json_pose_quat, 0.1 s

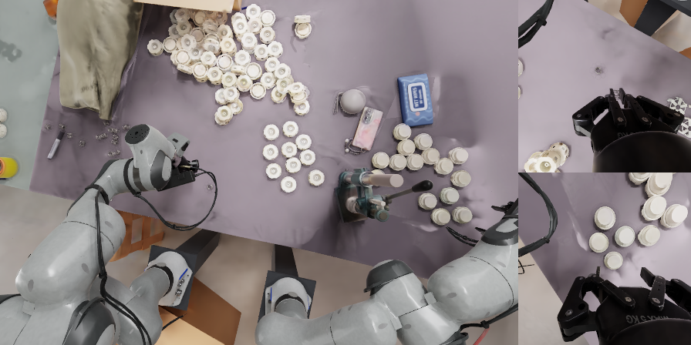R 462 -846 121, 4 9 -99, 90 -43 0, 87. L 403 225 77, -30 -15 -94, -46 89 0, 18. Camera 469 -99 1025, 0 6 -100, 19 -98 -6
{"right": {"position": [0.462, -0.846, 0.121], "rotation": [0.029, -0.843, -0.535, -0.042], "gripper": 0.087}, "left": {"position": [0.403, 0.225, 0.077], "rotation": [0.167, 0.233, -0.957, 0.039], "gripper": 0.018}}

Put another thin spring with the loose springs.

{"right": {"gripper": 0.088}, "left": {"position": [0.424, 0.285, 0.086], "rotation": [0.171, 0.231, -0.957, 0.039], "gripper": 0.000}}
